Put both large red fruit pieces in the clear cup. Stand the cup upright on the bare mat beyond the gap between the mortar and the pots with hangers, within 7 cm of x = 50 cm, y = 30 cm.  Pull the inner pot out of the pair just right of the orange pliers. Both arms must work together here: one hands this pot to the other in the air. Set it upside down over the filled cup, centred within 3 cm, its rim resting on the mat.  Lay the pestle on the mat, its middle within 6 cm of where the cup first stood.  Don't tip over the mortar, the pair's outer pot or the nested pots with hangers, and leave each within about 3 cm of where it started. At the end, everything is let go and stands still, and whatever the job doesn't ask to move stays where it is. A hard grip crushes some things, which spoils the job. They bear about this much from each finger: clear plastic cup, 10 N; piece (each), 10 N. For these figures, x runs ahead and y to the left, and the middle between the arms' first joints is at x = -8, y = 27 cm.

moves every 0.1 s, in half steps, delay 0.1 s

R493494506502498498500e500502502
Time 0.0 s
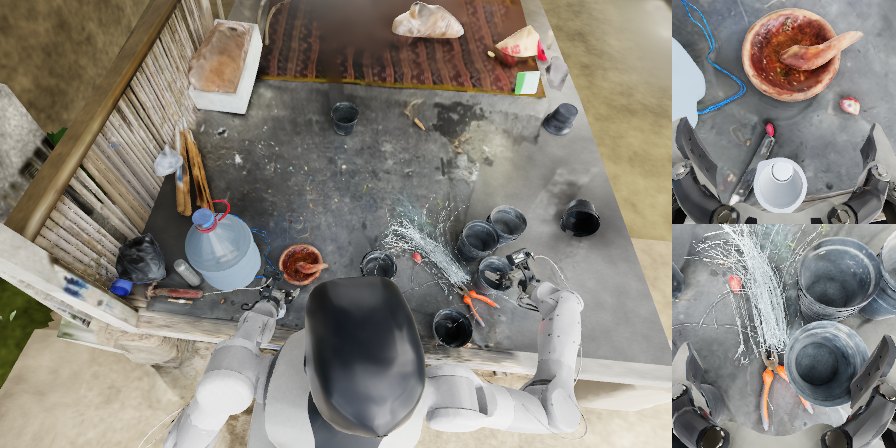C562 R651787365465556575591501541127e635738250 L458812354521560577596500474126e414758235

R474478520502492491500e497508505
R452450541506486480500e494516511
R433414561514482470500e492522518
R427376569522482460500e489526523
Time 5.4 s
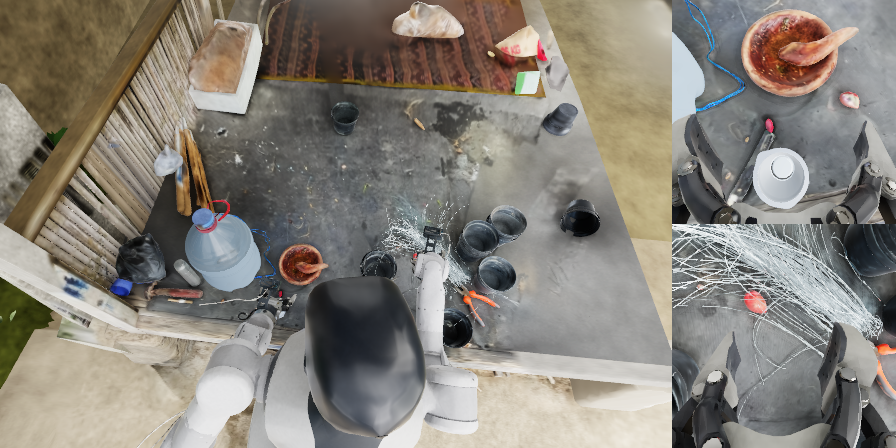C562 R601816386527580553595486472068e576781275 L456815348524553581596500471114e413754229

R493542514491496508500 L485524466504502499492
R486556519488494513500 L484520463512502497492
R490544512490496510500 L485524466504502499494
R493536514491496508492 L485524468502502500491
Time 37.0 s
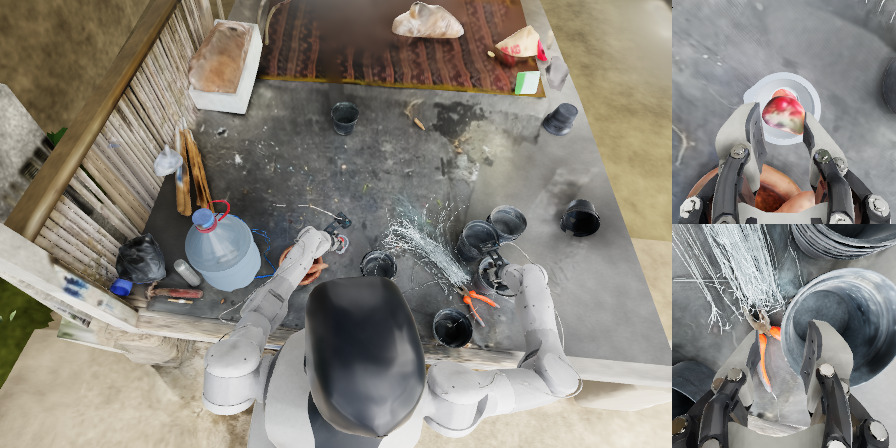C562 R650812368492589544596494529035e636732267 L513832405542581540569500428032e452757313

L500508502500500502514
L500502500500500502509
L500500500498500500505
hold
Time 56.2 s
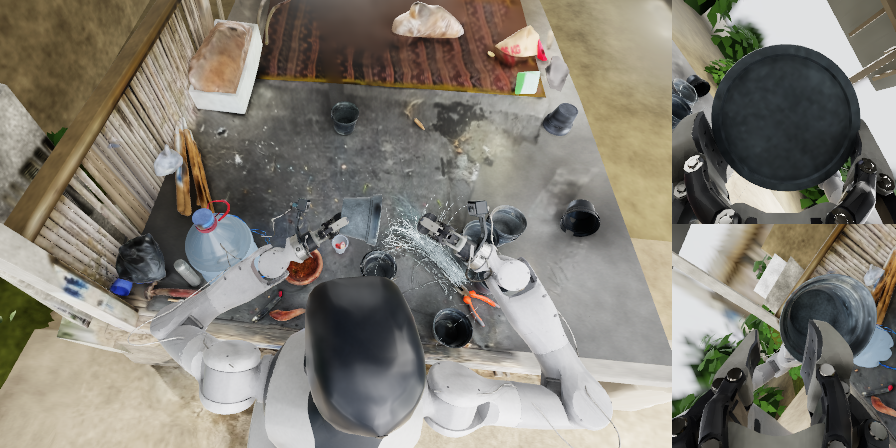C562 R558692357415482549513583554035e640716253 L516711368585469542493414450107e397743298

L458546544503500526490e484484493
L466542544503500524490
L469542547505500522490
L474548549507500523490
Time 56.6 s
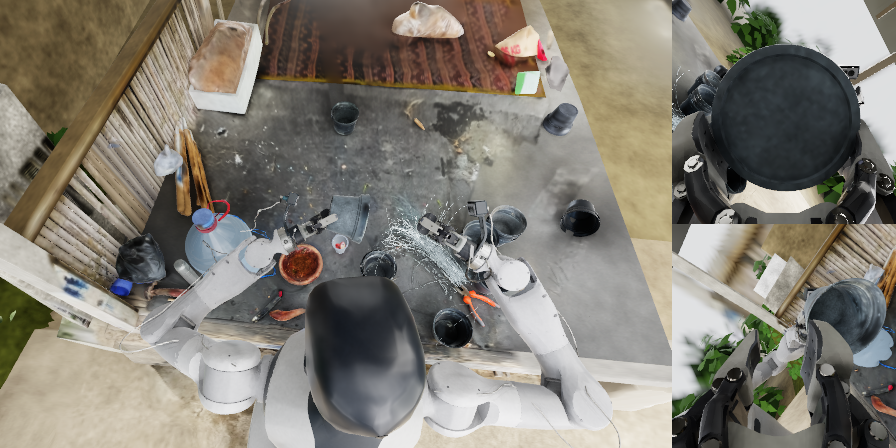C562 R558692357415482549513583554035e640716253 L507719376589481541506415448107e393739297

L477548546505500522490
L479546543505500522490
L477550546505502523490
L478544541504502520490
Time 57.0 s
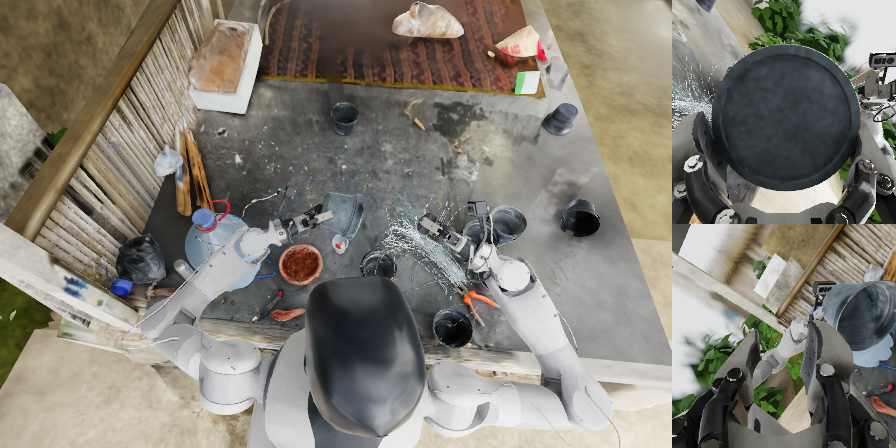C562 R558692357415482549513583554035e640716253 L502729384592495539519419445107e394737300

L481546543505500522490
L484554542505502523490
L489544533502502518490
L491546533502500520490
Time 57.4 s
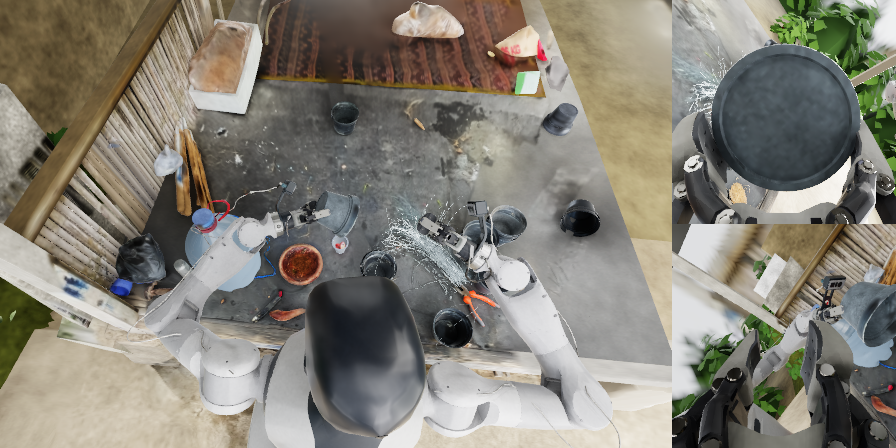C562 R558692357415482549513583554035e640716253 L499739392592508538530424442107e396736304

L493556534505502525490
L495542526504502518490
L499544525504502520490e520508516
L502558526506502527490e525508521
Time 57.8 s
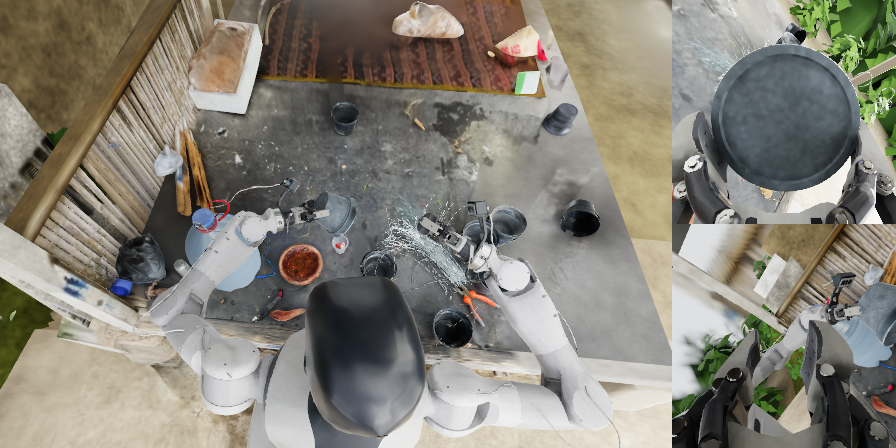C562 R558692357415482549513583554035e640716253 L498749397591521537540431440107e399736307

L500536520503500516490
L504538518504502520490
L507560521507504531490
L514570519506504538490
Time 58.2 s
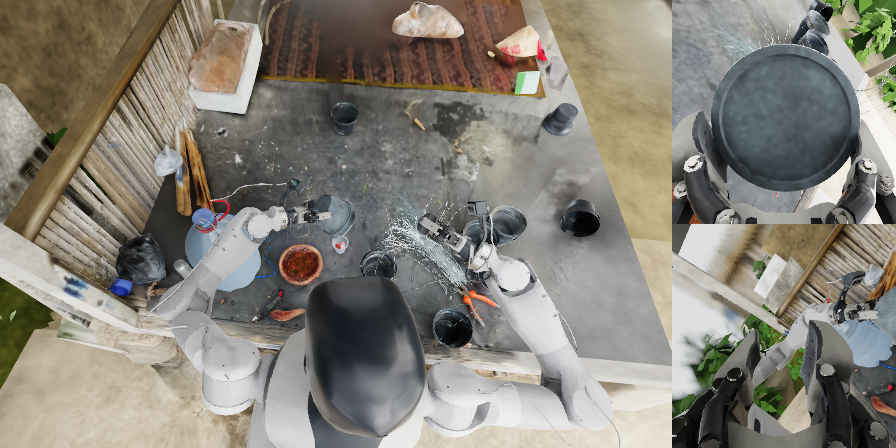C562 R558692357415482549513583554035e640716253 L498759401586534537550441437107e403736311

L518570517506502538490
L523568511506504536490
L526568509505504534490
L515540505504502520490
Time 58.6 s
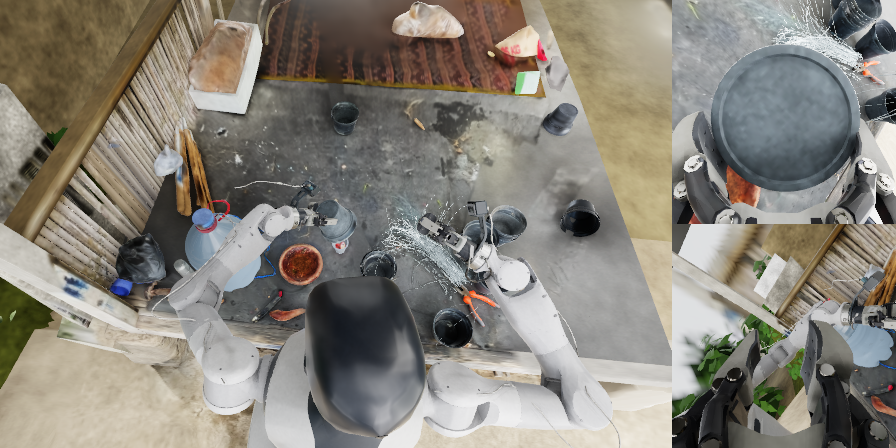C562 R558692357415482549513583554035e640716253 L502774404575554537562460433107e409736317

L519542502504502520490
L520558506506502529490
L522542499502504520490
L519542502502504520490e534510513
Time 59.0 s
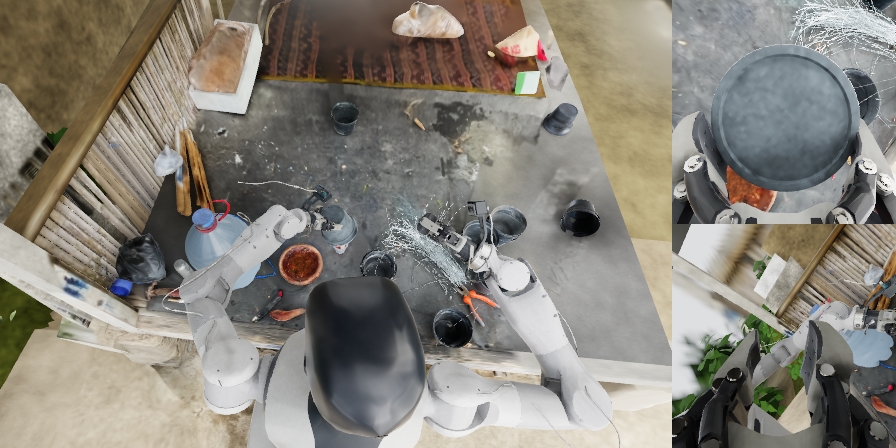C562 R558692357415482549513583554035e640716253 L506784405566565538567472431107e415736320

L516556509506502529490e545510517
L523540501502502518490
L518544500502502520490
L516556509506502529490
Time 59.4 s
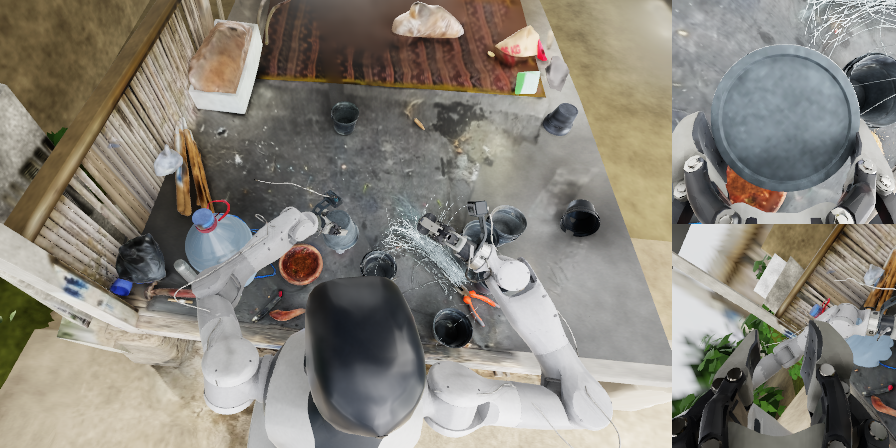C562 R558692357415482549513583554035e640716253 L509793406556573539569485429107e422738323

L518544500505504522490
L515544501503502516490
L506558507504500518490
L512572499501502512490
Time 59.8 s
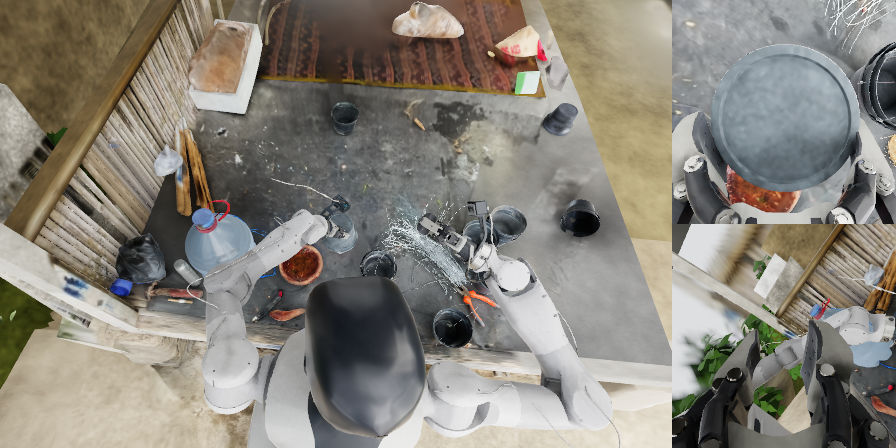C562 R558692357415482549513583554035e640716253 L512803407545579541570498428107e429738325

L504572501
L496576501
L495578497
L495576497
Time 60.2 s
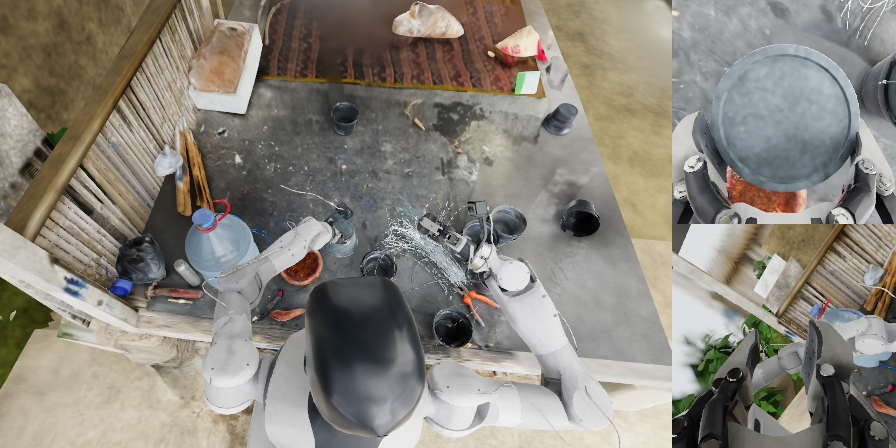C562 R558692357415482549513583554035e640716253 L514816407543581541569500428107e437742325

L495576497
L495570497
L495564497
L494544499
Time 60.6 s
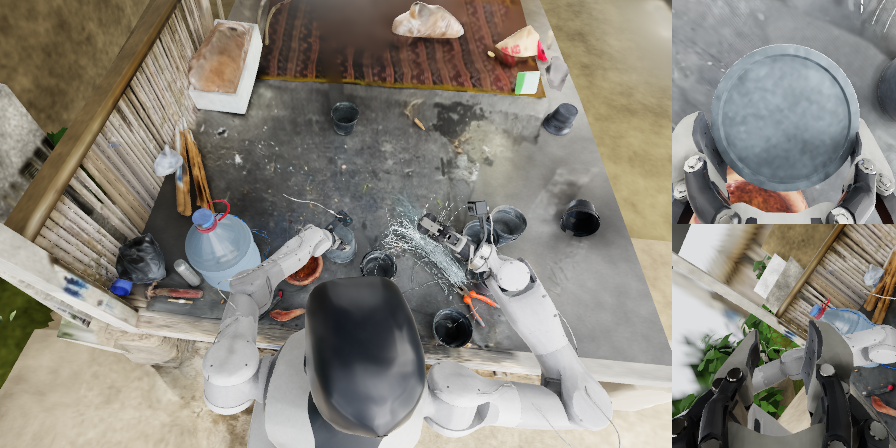C562 R558692357415482549513583554035e640716253 L514830407543581541569500428107e444745324

L494530499
L496512501500500500518
L498506500500500500518
L498502500500500500514
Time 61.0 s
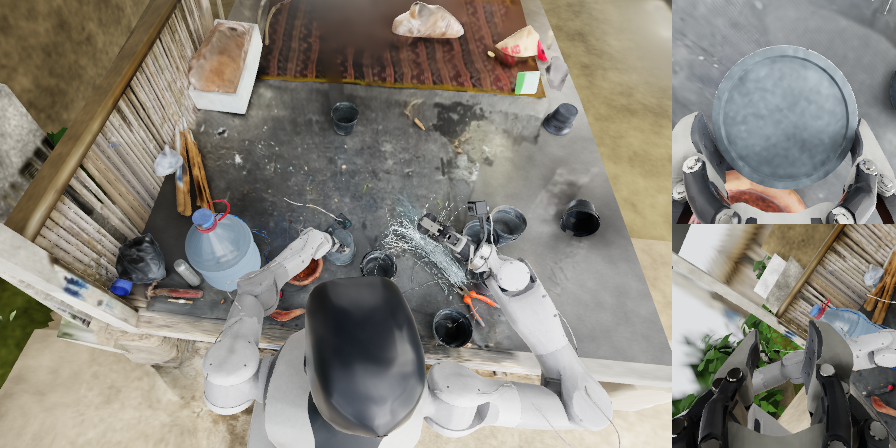C562 R558692357415482549513583554035e640716253 L513834407542581541569500428115e448746323

hold
hold
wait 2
R520474500 L497454497
R540448497 L495408495
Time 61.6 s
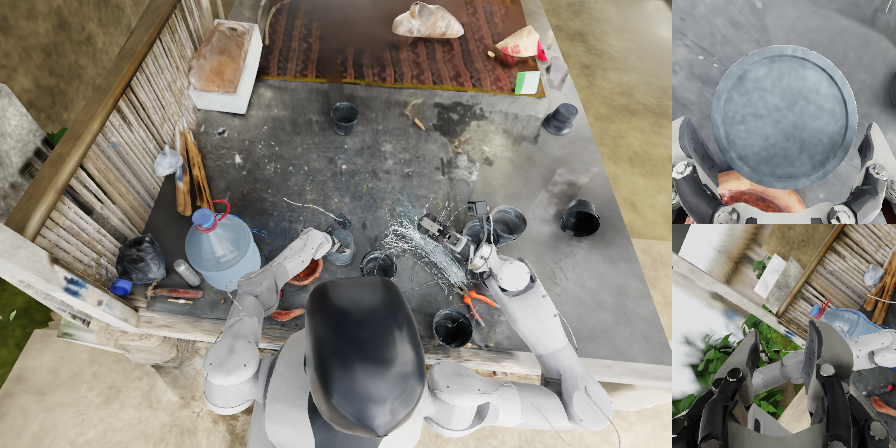C562 R558692357415482549513583554035e640716253 L513835407542581541569500428123e449746323

R553430499 L483384485e402492492
R553430497 L474384473e400492483
R535456499 L481432479
R515482501 L496474493
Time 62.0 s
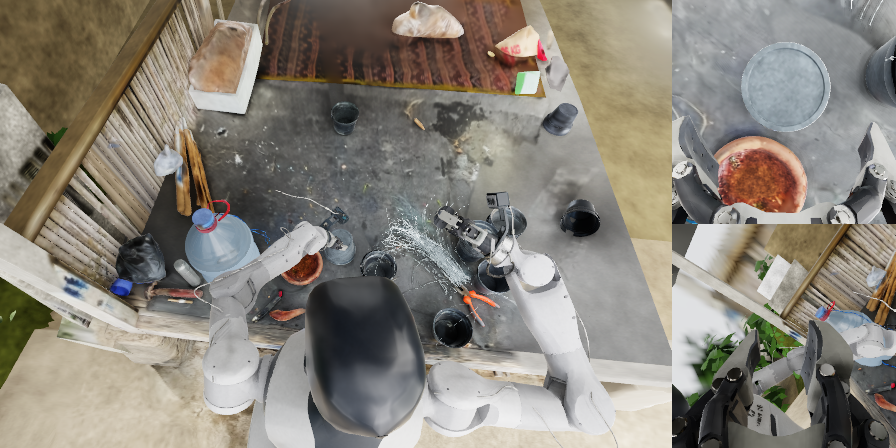C562 R567680356415482549513584553035e640715252 L508815403542581541569500428123e431744322

hold
hold
hold
hold
hold
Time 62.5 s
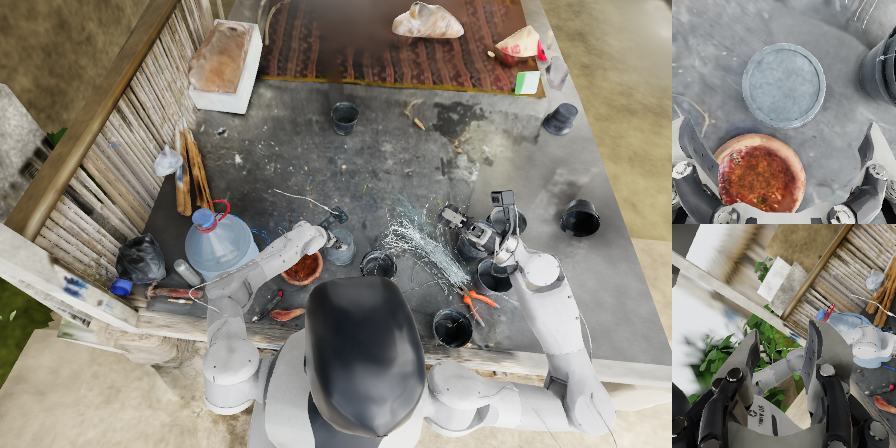C562 R568679356415482549513583554035e640715252 L509813402542581541569500428123e428744322

hold
hold
hold
hold
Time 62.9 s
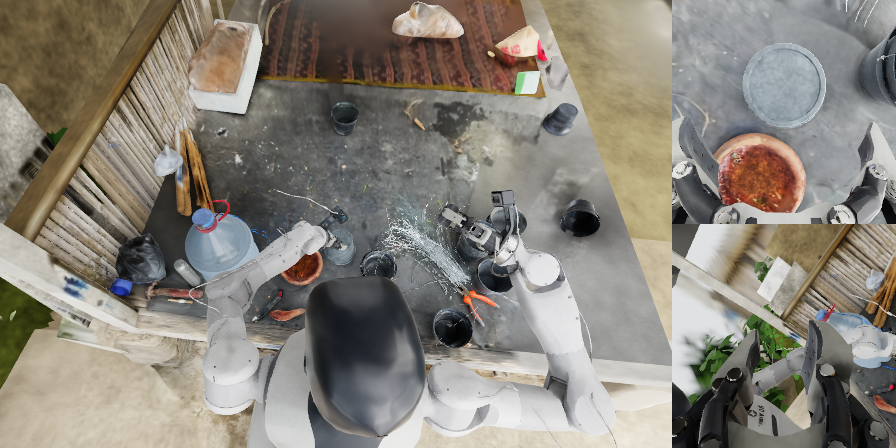C562 R568679356415482549513583554035e640715252 L508813402542581541569500428123e428744322

hold
hold
hold
hold
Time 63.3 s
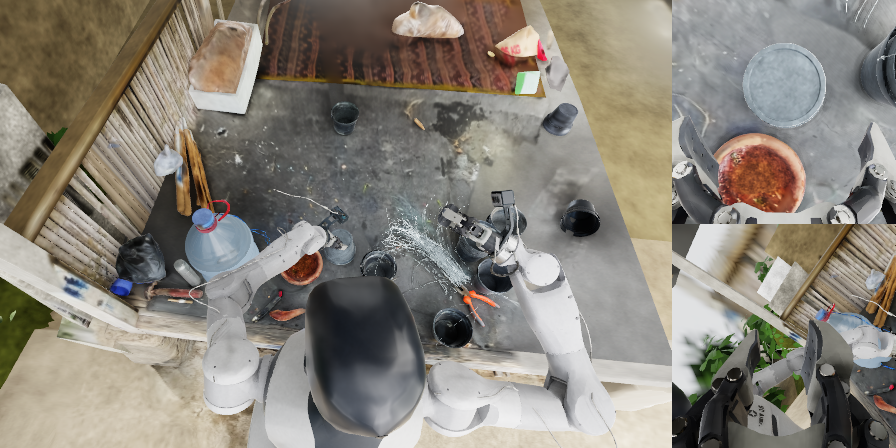C562 R568679356415482549513583554035e640715252 L508813402542581541569500428123e428744322

hold
hold
hold
hold
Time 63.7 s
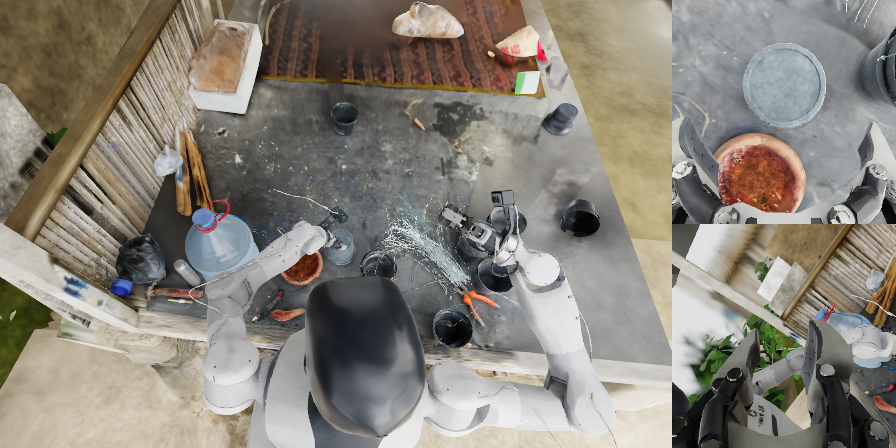C562 R568679356415482549513583554035e640715252 L508813402542581541569500428123e428744322

done
